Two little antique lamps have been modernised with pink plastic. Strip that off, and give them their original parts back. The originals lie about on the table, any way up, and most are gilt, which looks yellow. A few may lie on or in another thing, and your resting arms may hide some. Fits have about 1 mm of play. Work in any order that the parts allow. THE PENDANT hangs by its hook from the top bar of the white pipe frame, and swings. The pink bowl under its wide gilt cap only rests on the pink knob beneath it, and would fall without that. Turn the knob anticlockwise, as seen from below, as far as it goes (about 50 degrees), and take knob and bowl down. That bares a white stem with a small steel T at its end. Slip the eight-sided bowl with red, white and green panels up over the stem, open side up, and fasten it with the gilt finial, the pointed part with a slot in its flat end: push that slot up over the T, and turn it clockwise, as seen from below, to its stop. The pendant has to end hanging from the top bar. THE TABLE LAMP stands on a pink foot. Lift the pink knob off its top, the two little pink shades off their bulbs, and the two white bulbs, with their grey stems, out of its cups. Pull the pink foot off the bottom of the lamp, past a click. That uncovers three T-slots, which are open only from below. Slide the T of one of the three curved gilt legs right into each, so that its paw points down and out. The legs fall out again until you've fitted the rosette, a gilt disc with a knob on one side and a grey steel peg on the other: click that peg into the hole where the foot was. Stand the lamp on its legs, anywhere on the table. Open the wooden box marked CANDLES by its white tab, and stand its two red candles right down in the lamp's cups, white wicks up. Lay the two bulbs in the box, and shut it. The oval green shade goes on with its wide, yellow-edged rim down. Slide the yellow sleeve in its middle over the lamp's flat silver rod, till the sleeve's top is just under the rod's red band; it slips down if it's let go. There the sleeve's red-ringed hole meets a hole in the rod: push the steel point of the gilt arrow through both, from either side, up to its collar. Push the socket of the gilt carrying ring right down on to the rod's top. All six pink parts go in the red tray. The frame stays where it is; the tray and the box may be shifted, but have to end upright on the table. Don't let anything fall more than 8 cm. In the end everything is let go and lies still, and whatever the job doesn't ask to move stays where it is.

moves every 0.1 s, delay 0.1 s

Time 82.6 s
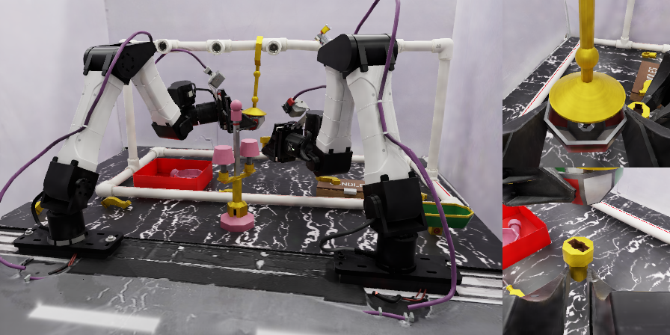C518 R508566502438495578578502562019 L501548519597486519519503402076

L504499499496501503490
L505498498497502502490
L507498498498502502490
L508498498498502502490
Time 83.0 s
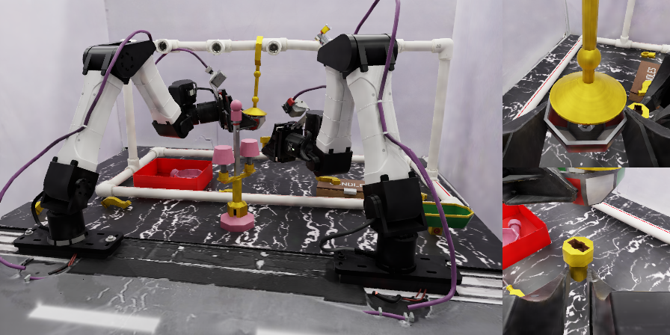C518 R508566502438495578578502562019 L502548519597487519519501402076

L509498498
L510497499
L510497499
L510497500
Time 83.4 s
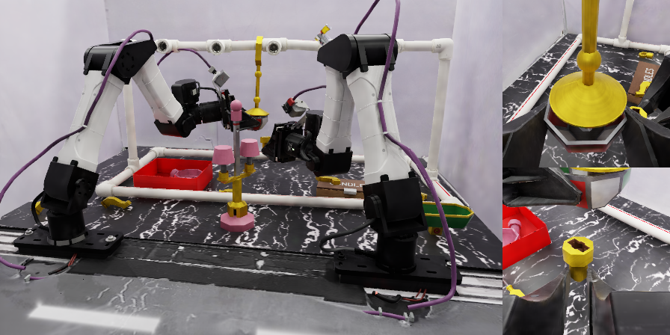C518 R508566502438495578578502562019 L504548519598489518518499402076

L510497500
L510497500
L511497500
L511496500
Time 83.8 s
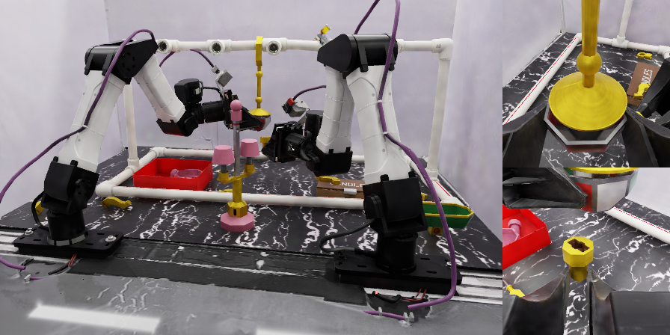C518 R508566502438495578578502562019 L506548518598489518518498402076

L510496501503501500490
L507497501503501500490
L505498502503501500490
L505498501503501500490
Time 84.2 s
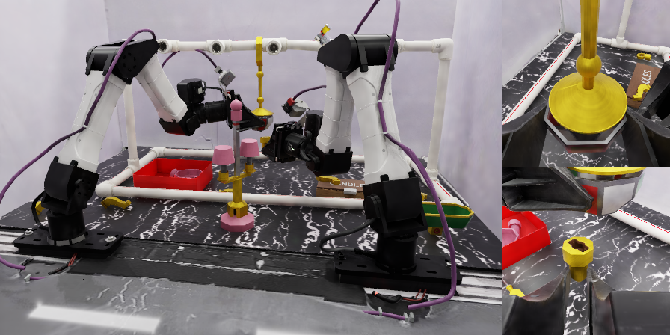C518 R508566502438495578578502562019 L507548518598490518518497402076

L505498501
L505497501503501500490
L504497501
L503498499
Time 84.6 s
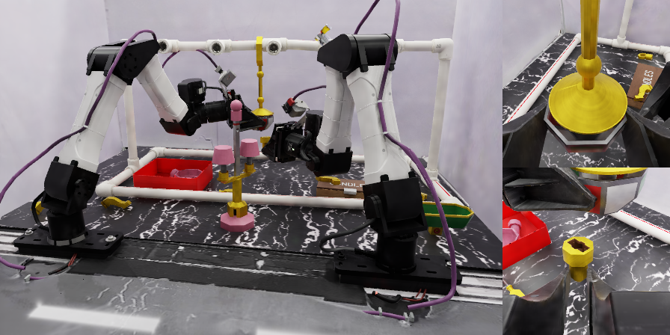C518 R508566502438495578578502562019 L508548519598490518518499402076

L502498499
L501498498
L501498499
L501498499
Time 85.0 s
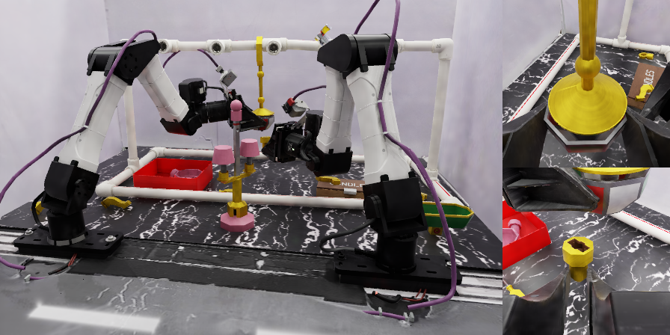C518 R508566502438495578578502562019 L508548519598490518518500402076

L501498499
L500498499
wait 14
L501498500
L502498500
L503498500
L503497499
L504497499
L505497500
L504497500
L503497501
L503497501
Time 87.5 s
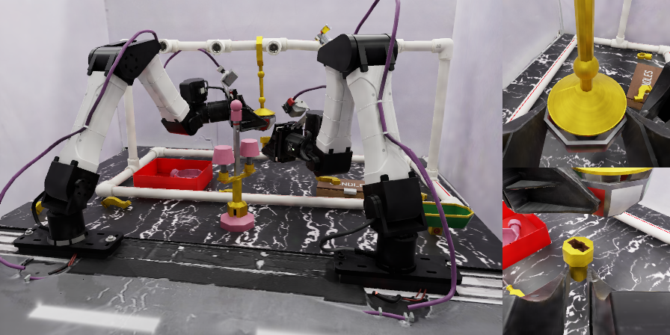C518 R508566502438495578578502562019 L509548518598490517517500401076

L503497501
L502497501
L502497501
L501497501
L501497502
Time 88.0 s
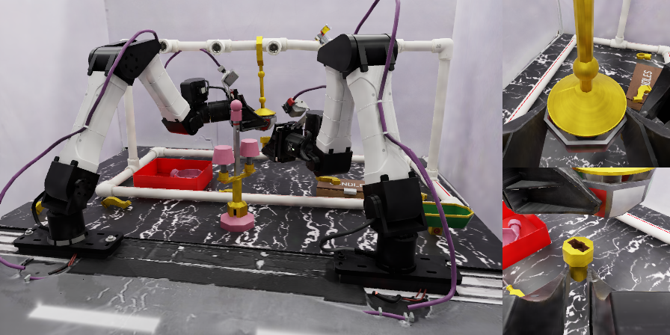C518 R508566502438495578578502562019 L509548518598490517517499401076

L500498502
L500498501
L500498501
L500498501
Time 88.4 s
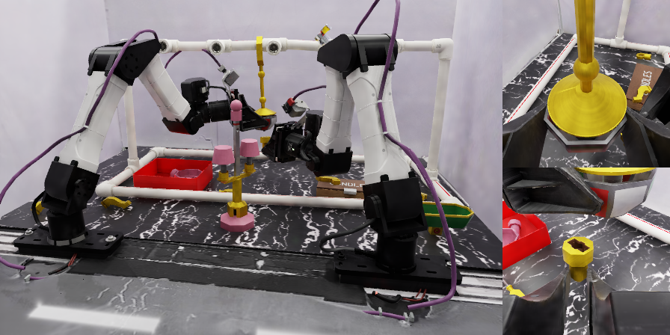C518 R508566502438495578578502562019 L510548518598490517517499401076

L499498501
L499498501
L499498501
L500498501
L499498501
L499498501
L500498501
L500498501
L500498501
L500498501
L500498501
L500498500
L500498500
L500498500
L500498500
hold
L500498500
L500498500
L500498500
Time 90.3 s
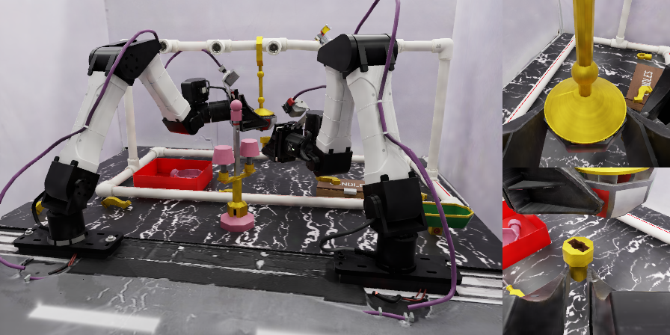C518 R508566502438495578578502562019 L510548518598490517517499401076

L500498500
L500498500
L500498500
L500498500
L500498500
L500498500
L500498500
L499498500
L497499500
L497499500
L496500500
L495500500
L495501500
L495500499
L495500499
L495499499
L495498499
L496498498
L496498498
L496498498
L496498498
L496498498
L497498499
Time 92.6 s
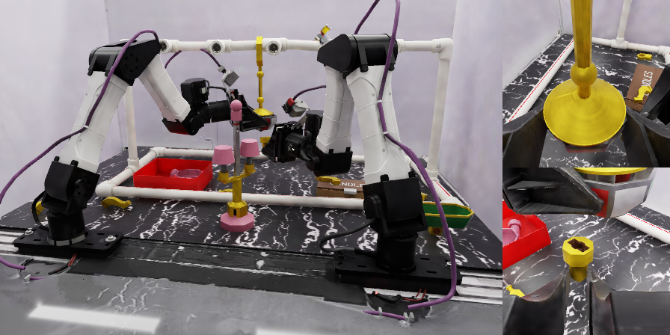C518 R508566502438495578578502562019 L510548518598490517517499401076

L497498500
L498498500
L498498500
L499498500
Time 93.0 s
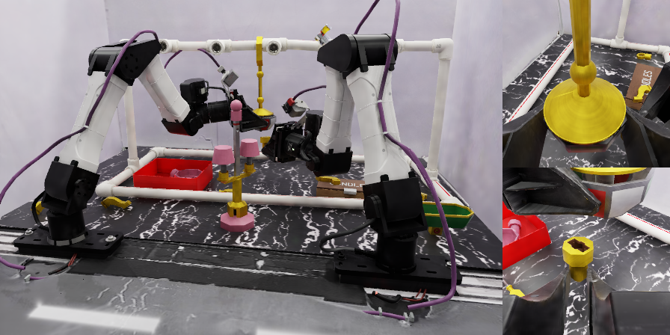C518 R508566502438495578578502562019 L509548518598490517517500401076

L499498500
L499498500
L499498500
L500498500
L500498500
L501498500
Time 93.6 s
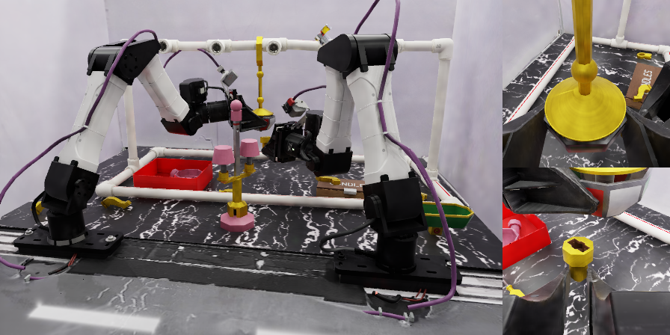C518 R508566502438495578578502562019 L509548518598490517517499401076

L501498500
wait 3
L501498500
L501498500
L501498500
hold
hold
L500497500
L500496500
L500495500
L499495501
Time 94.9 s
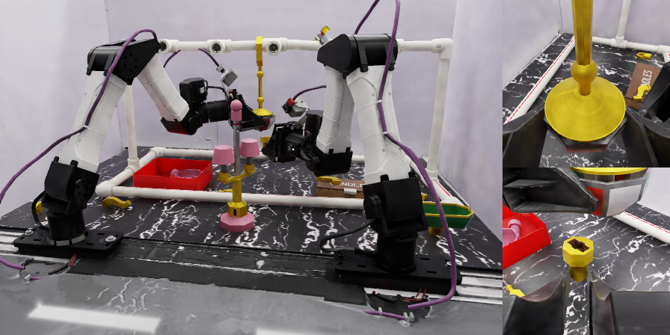C518 R508566502438495578578502562019 L509548518598490517517499401076

L500497501
L500498501
L500498501
L500498501
L500498501
L500498501
L500498501
L500498501
L500498501
L500498501
L500498501
hold
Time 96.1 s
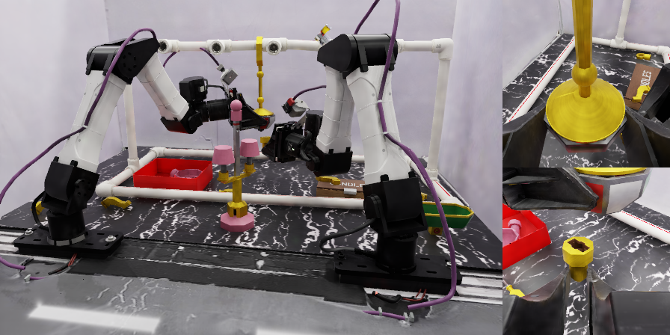C518 R508566502438495578578502562019 L509547518598490517517499401076

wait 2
R505505504497500503490
R510510508494500507490
R514516513494501508490
R517518518494502507490
R507510520499501505490
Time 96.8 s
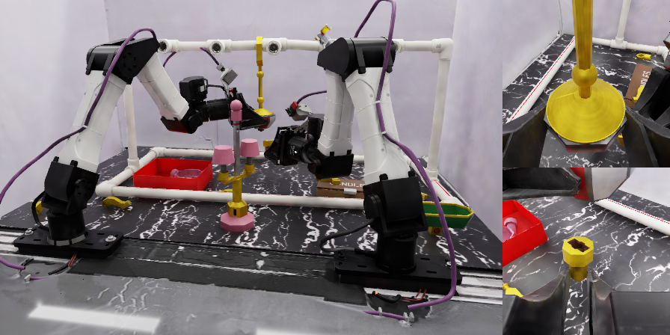C518 R511570504440497580579508560019 L509547518598490517517499401076

R495501520503500503490
R486497520505498502490
R483498519505498501490
R484499516503498501490
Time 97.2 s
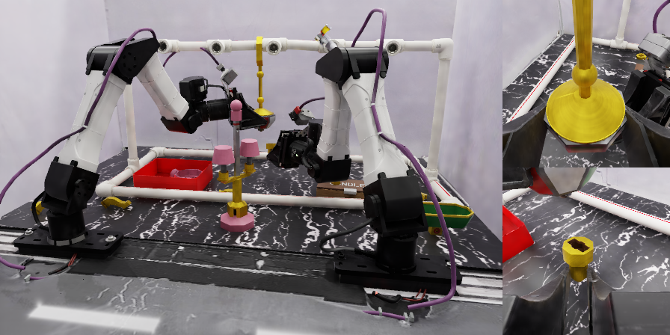C518 R512573511441495581580510559019 L509547518598490517517499401076

R484499514
R486495513503499500490
R488492513504500500490
R492495509504501499490
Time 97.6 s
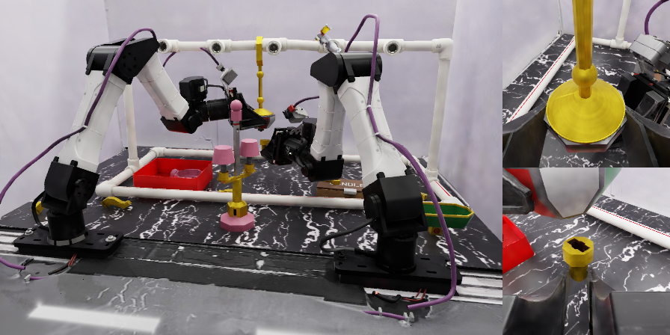C518 R508571515440490579579508561019 L509547518598490517517499401076

R495498505505501498490
R498500503505501497490
R499498502506501497490
R498493503507501498490
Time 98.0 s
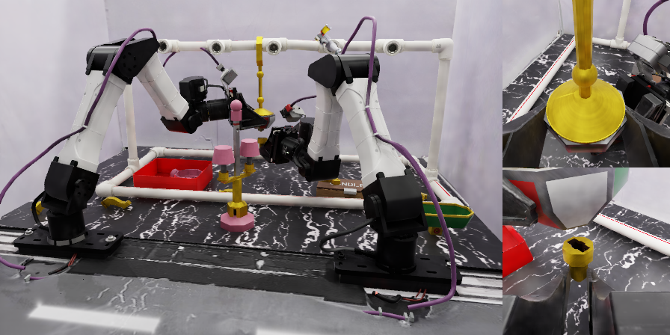C518 R506570516440489579579506561019 L509547518598490517517499401076

R498488503508501498490
R498487502508501499490
R498488502507500499490
R498488502507500500490
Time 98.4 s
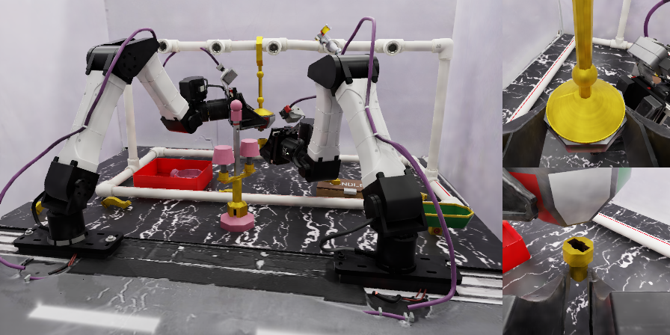C518 R506571516440490579579503561019 L509547518598490517517499401076

R498488502506500500490
R498488502506500500490
R498488502506500500490
R498488502506500501490
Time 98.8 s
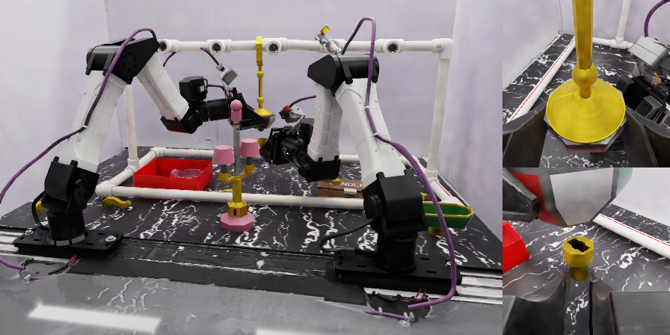C518 R506571516440489579579502561019 L509547518598490517517499401076

R498490501505500501490
R498491500505500501490
R499492499504500501490
R500492500504500501490
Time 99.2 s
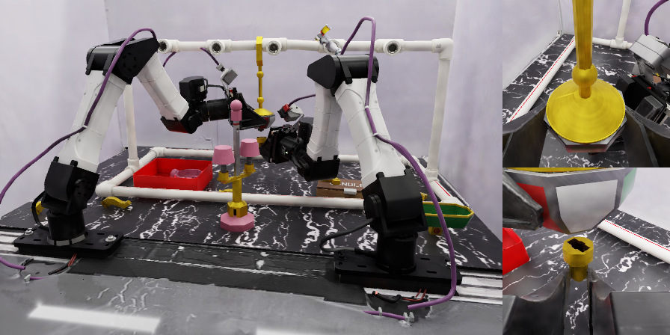C518 R506570517439488579579501561019 L509547518598490517517499401076

R501492500504500501490
R501492500504501501490
R501492500504500502490
R501491500504500502490
R501491500504500502490
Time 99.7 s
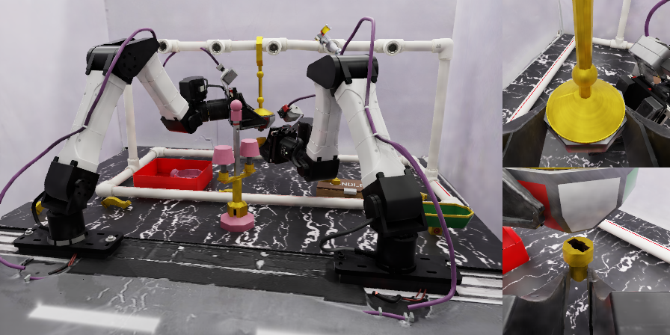C518 R506570517439489579579501561019 L509547518598490517517499401076

R500491500504500502490
R500490500504500502490
R500490500504500502490
R501490500504500502490
R500490500504500501490
R500490500504500501490
R500490500504500501490
R501490500504500501490
R500490500504500501490
R500491499503500499490 L500501500
R498492498501501497490
R499491498
R499490498
R499489498
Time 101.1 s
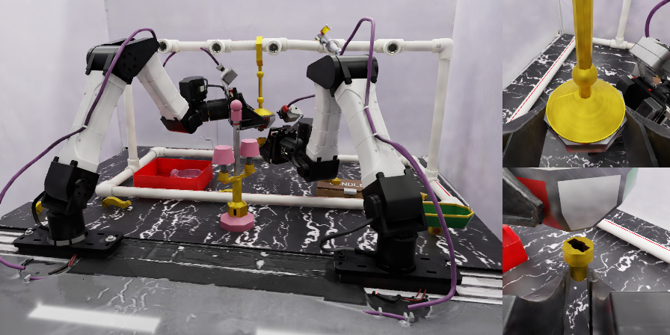C518 R506570517440489579580500561019 L509547518598490517517499401076

R499490497
R499493497
R499497497
R499499497497500498490
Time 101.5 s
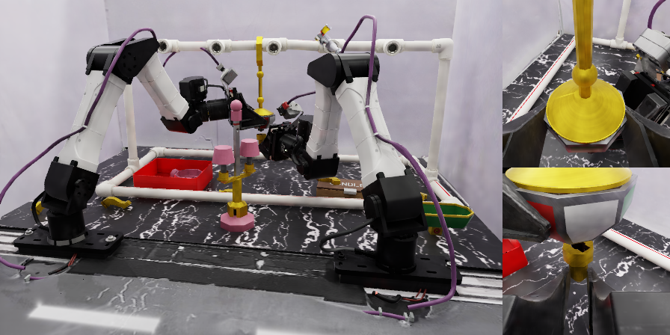C518 R506567517440487579580498560019 L509547518598490517517499401076

R499500497497500498490
R499500497497500498490
R499502497497500498490
R499507497495500498490
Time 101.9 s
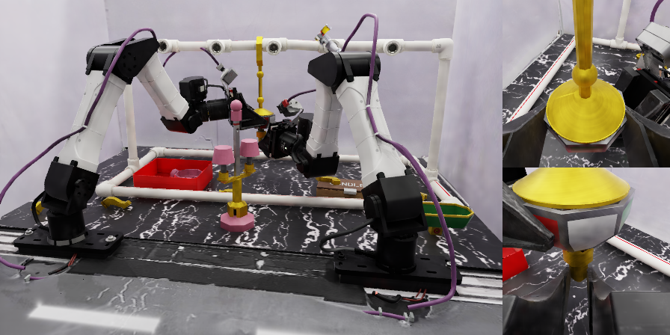C518 R506565517440485579580497560019 L509547518598490517517499401076

R501513498494500498490
R501517498493500498490
R501517499493500498490
R500516499494500498490
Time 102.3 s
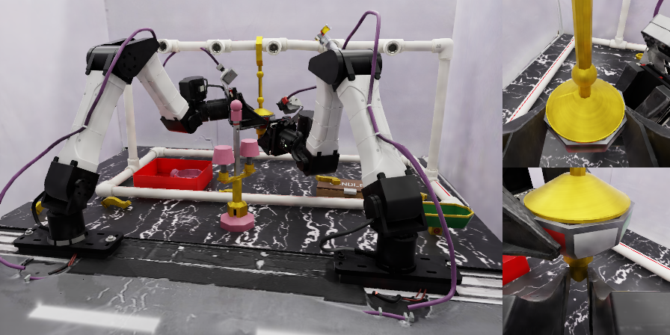C518 R505563516440484578580497560019 L509547518598490517517499401076

R500515500494500498490
R500512500495500499490
R500509500497500499490
R500505500
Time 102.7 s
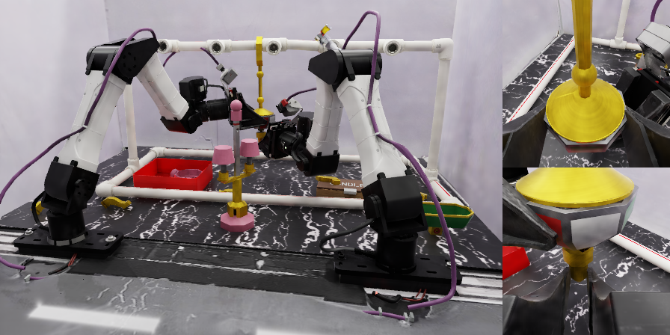C518 R506566516440488579580498560019 L509547518598490517517499401076

R500502500
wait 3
R500500500
R500499500500499500490
R500498500
R500497500501498500490
R500496500
R500494500
R499493500
R498492500502498500490
R498491500
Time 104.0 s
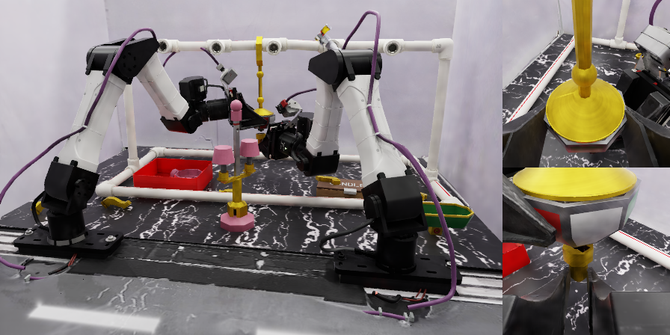C518 R505567516440489579580498560019 L509547518598490517517499401076

R498489500503498501490
R499488500503498501490
R499487501503498501490
R499486501503498501490
R499485500503498501490
R498484500504498501490
R498483500504498502490
R498484500503498502490
R499485501503499501490
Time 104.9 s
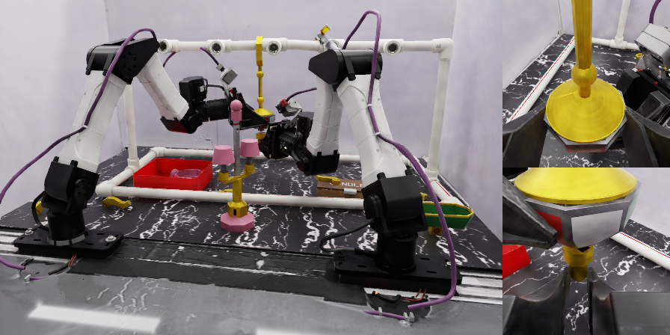C518 R505567516440489579580498561019 L509547518598490517517499401076

R499485501503499501490
R499485501503499501490
R500487501503499501490
R500489501503499501490
R499493500
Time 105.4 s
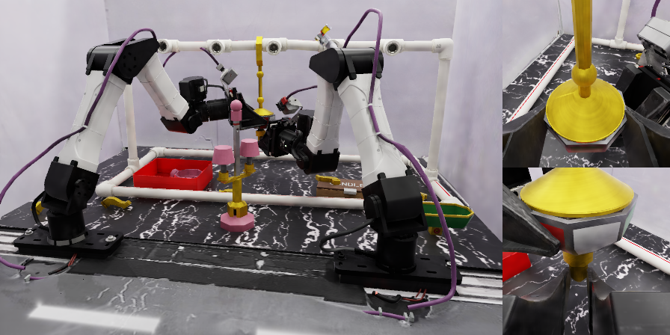C518 R505565516440488579580498561019 L509547518598490517517499401076

R498493500
R498493500
R499493501
R499494501
R499494501
R498494501
R499494501
R499494501
R499494501
R498494500
R498494500
R499495500
hold
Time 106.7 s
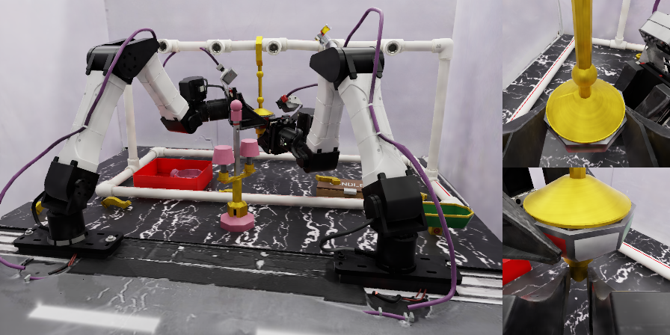C518 R505563516439486578579497561019 L509547518598490517517500401076

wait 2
L500503500
R500502500 L500504500
R500501500 L500504500
R500499500 L500506500
L500506500
R500498500 L500506500
R498498498499498500490 L500505500
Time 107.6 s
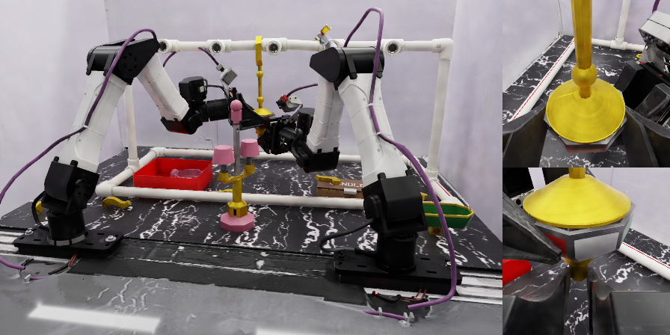C518 R505563517439486578579497561019 L509547518598489517517500401076

R495499496499496500490 L500505500
R495499496499496500490 L500505500
R495499495499492500490 L500505499
R496498496500489500490 L500504500
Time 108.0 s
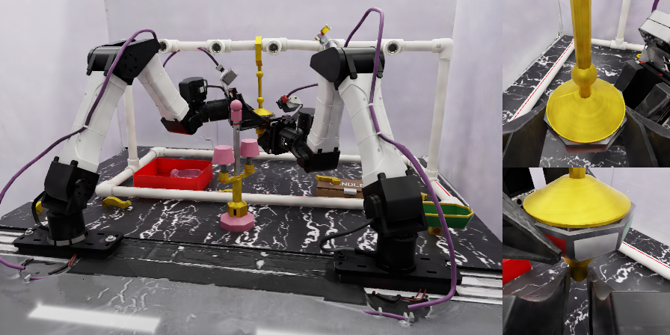C518 R505563516439486578579497562019 L509547518598489516517500401076

R495498496500485500490 L500504500
R493499495500483500490 L499504501
R493499496500482501490 L500504500
R493499496501482501490 L500505500
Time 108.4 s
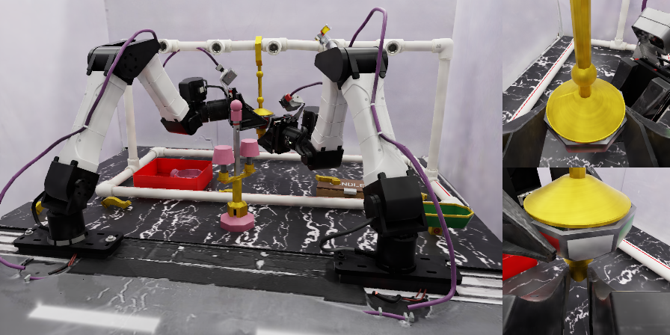C518 R505563516431488571572497569019 L509547518598489516516500401076

R493500496501481501490 L500505500
R493500496501482501490 L499506501
R494500496501482501490 L499506501
R494501495500482501490 L500506501
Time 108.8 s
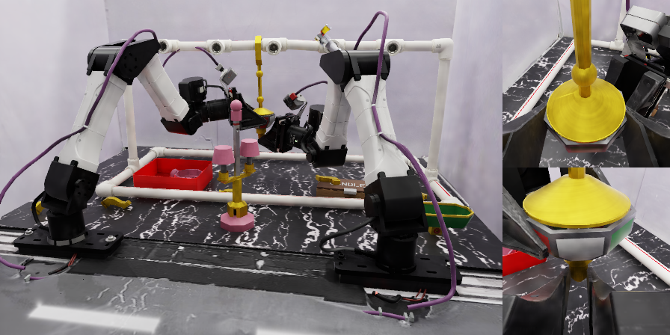C518 R505563516422488561561498579019 L509546518598488516516501401076

R496500498501484501490 L500505500
R497499500501486501490 L500506500
R498499501501490501490 L500505500
R498499501501494501490 L500505500
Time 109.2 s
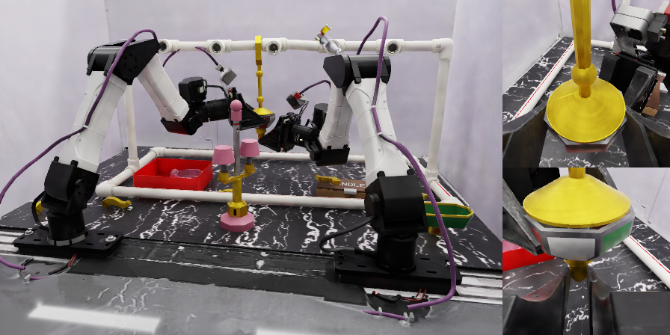C518 R506563516414487550550498586019 L509546518598488516517501401076

R498499501501497501490 L500505500
R498499501 L500505500
R498498501 L500505500
R498498501 L500504500
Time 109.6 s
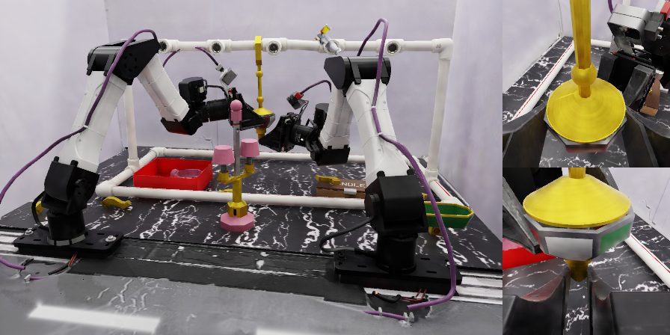C518 R506563516413488547548499588019 L509547518598489517517500401076

R498498501 L500504499
R499498502 L500503499
R500498502 L500503499
R501498502 L500503499
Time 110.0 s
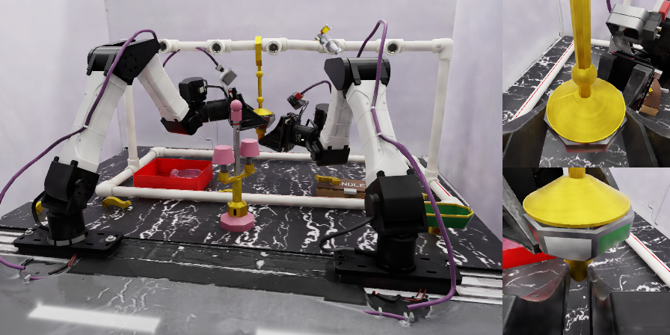C518 R505563516412487546546499589019 L508547518598489517517501401076

R501498501 L500503499
R501498501 L500503499
R501498501 L500503499
R501498500 L500503499
R500498500 L500503499
R500498500 L500503499
R500498500 L500503499
R500498500 L500503499
R500498500 L500503499
R500498500 L500503499
R501498500 L500503499
R500498500 L500503499
R500498500 L500503499
R501498500 L500503499
R500498500 L500503499
R500498500 L500503500
R500498498501493500490 L500502499
R499498496499487500490 L500502500
R499498497500486500490
R498498497500486500490
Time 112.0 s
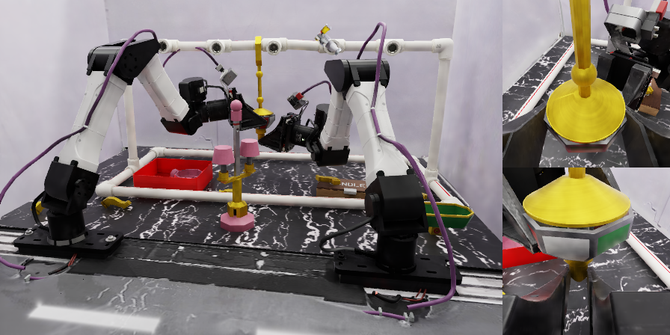C518 R505563516410487542542499591019 L508547518598489517517501402076

R498500497500491500490
R499502497500494500490
R499504497500496500490
R499506498499497500490
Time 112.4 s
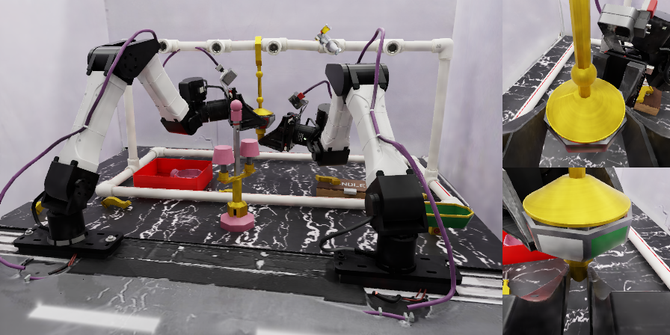C518 R505563516408486536536499593019 L508547518598489517517501402076

R499505498499497500490
R499505498
R500505498499497499516
R500505498499498499516
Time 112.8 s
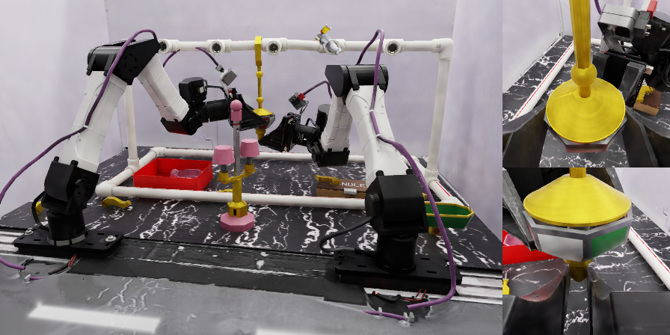C518 R505563516407486535535498594019 L508547518598489517517501401076

R500505498499498499514
R500513498494498499500
R500517498491499499500
R500518499490500499500
